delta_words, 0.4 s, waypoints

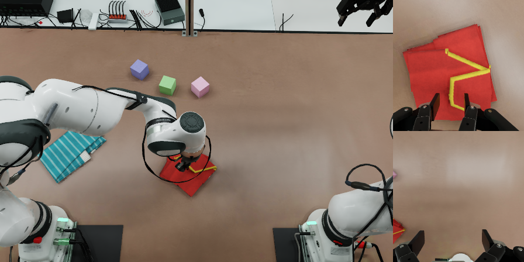R 500 647 682, -4 100 -8, 100 4 4, 89. L -7 1065 373, -1 100 1, 69 0 73, 42. Camera 1145, 1 90 44, 100 -2 0

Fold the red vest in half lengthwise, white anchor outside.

L left 1 down 35 near 2 tipright 1 open 1
